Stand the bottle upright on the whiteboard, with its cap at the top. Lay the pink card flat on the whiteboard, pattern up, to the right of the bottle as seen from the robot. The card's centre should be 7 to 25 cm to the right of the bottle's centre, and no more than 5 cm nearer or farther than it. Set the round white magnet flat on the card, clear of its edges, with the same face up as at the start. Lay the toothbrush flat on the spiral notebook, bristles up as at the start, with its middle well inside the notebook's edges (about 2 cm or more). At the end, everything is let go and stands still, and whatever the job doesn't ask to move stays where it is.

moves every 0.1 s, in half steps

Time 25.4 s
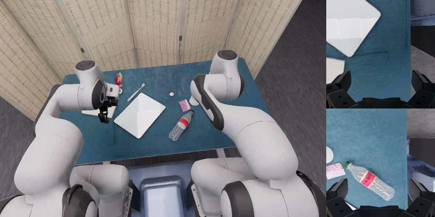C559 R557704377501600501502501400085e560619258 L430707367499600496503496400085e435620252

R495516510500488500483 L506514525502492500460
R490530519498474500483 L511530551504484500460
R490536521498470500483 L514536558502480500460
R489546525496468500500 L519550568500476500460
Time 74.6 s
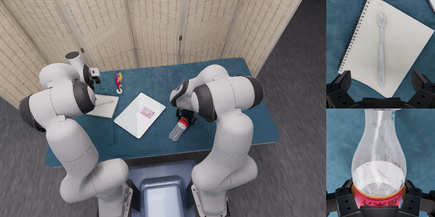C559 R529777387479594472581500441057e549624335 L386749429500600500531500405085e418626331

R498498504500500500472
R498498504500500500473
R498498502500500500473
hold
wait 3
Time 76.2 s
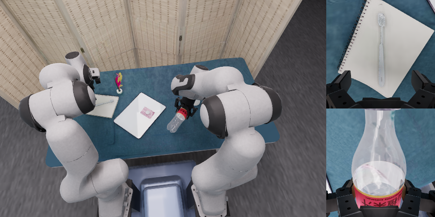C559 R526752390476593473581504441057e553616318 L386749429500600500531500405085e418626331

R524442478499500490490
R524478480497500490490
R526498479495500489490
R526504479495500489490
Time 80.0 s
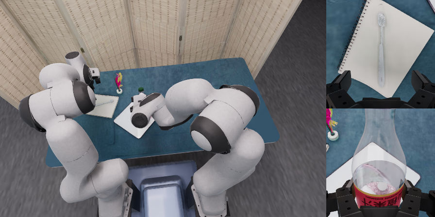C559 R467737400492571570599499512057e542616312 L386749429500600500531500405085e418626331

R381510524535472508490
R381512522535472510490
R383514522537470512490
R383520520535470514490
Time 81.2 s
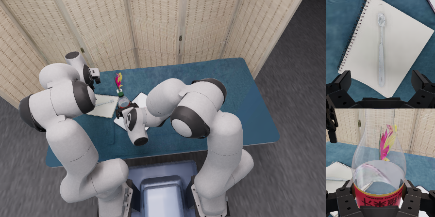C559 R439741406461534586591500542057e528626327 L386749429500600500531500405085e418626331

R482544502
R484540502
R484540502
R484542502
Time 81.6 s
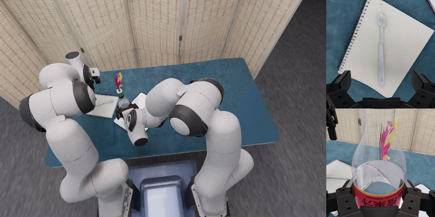C559 R439743406461534586591500542057e527627329 L386749429500600500531500405085e418626331

R486544501
R486540501
R486536501
R486530503
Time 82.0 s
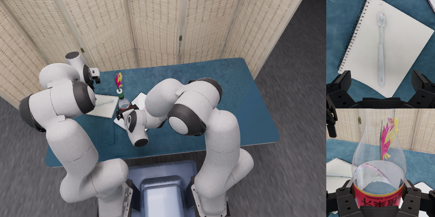C559 R439745406461534586591500542057e526628330 L386749429500600500531500405085e418626331

R486526503
R488526503
R488526501
R490524501
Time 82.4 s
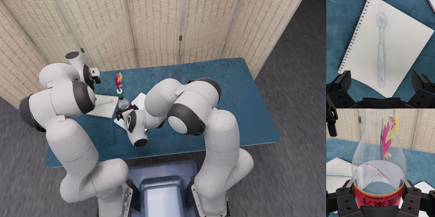C559 R438746406461534585591500542057e525629331 L386749429500600500531500405085e418626331

R492520501
R494510501
R498502502
R500496502
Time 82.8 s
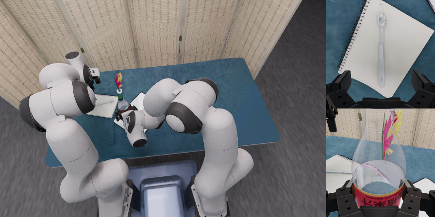C559 R437749406461535585591501542057e524631333 L386749429500600500531500405085e418626331

R502494500
R504494498
R504494498
R504494498
R504494498
R504494498
R504494498
R504494498
R504496498502500498514
R504496498
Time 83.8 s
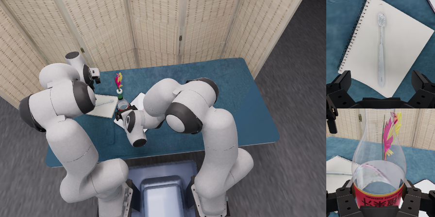C559 R437748406461535585591501542057e524631333 L386749429500600500531500405085e418626331

R504498496
R504500496
R504500496500500498490
R504502498500500498490
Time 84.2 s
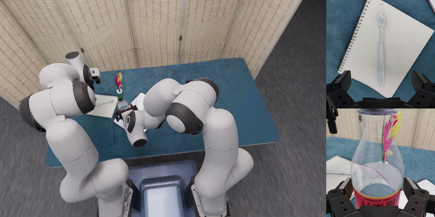C559 R437748406461534585591501542070e524630332 L386749429500600500531500405085e418626331

R502500500500500498490
hold
hold
hold
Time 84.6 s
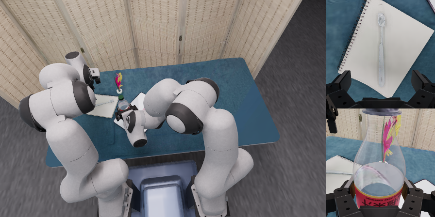C559 R437748406461534585591500542060e524630332 L386749429500600500531500405085e418626331

hold
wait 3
R500502500500500500525
R500502500500500500525
R500502500500500500524
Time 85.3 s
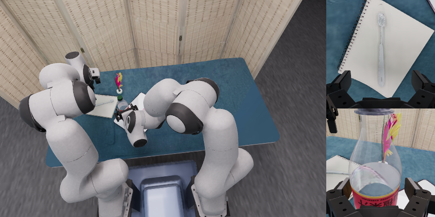C559 R437748406461534585591500542079e524630332 L386749429500600500531500405085e418626331

R498502500500500500512
hold
hold
hold
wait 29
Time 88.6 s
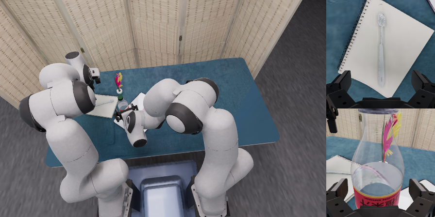C559 R437748406461534585591500542085e524630332 L386749429500600500531500405085e418626331

hold
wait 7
R500500500500500500476
R500500500500500500476
R500500500500500500476
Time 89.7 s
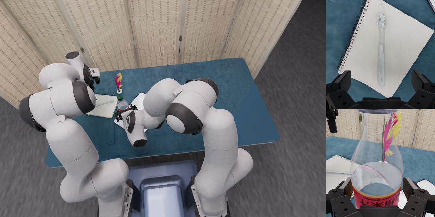C559 R437748406461534585591500542069e524630332 L386749429500600500531500405085e418626331

R500500500500500500491
hold
hold
hold
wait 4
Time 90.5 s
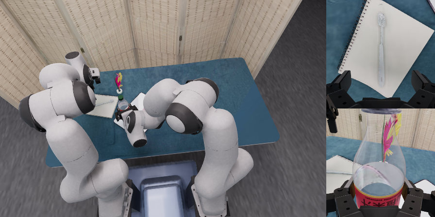C559 R437748406461534585591500542060e524630332 L386749429500600500531500405085e418626331

R502500500500500500525
R502500500500500500525
R502500500500500500524
R502500500500500500512
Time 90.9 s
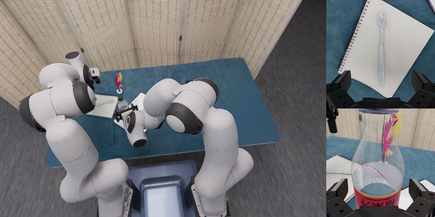C559 R437748406461534585591500542085e524630332 L386749429500600500531500405085e418626331

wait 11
R510484481
R518466460
R531434431
R544398406
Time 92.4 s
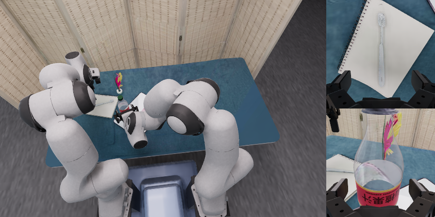C559 R438747402460535585591500542085e526628329 L386749429500600500531500405085e418626331

R543364414
R541342430
R535374455
R529416473
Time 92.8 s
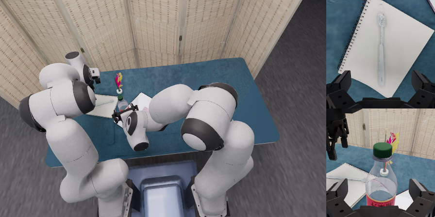C559 R441728394459534585590500543085e534618315 L386749429500600500531500405085e418626331

R524464482
R519496488
R513508491496504498500
R511506493496504500500
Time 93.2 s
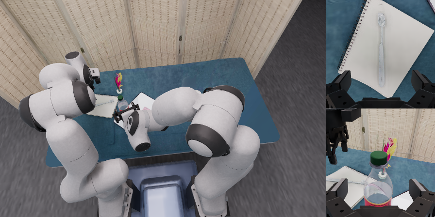C559 R443726393460533585590500543085e536617311 L386749429500600500531500405085e418626331

R507502495
R503498494
R500496496
R500494496
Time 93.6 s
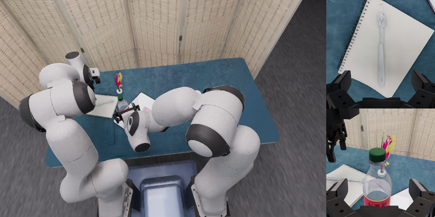C559 R443726392461534585591500542085e536617311 L386749429500600500531500405085e418626331

R500494498
R502494500
R502494500
R502494500
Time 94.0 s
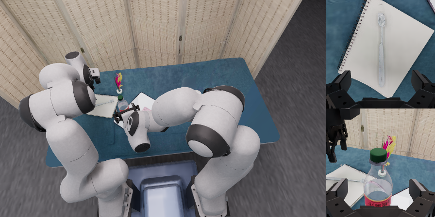C559 R443726392461534585591500542085e537617311 L386749429500600500531500405085e418626331

R502496500
hold
hold
hold
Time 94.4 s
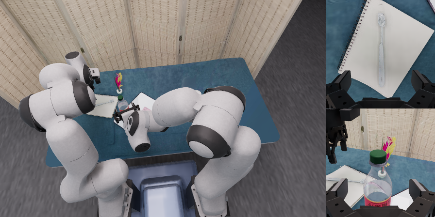C559 R443726392461534585591500542085e537616310 L386749429500600500531500405085e418626331

hold
hold
hold
hold
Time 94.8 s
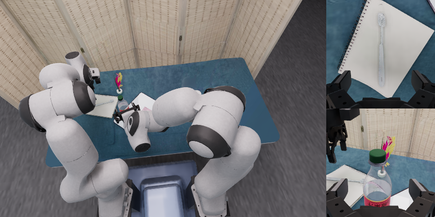C559 R443726392461534585591500542085e537616310 L386749429500600500531500405085e418626331

hold
hold
hold
hold
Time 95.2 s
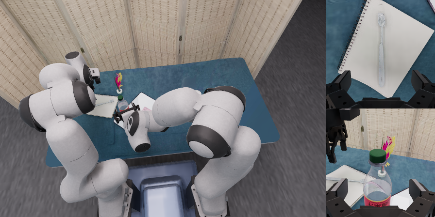C559 R443726392461534585591500542085e537616310 L386749429500600500531500405085e418626331

hold
hold
hold
hold
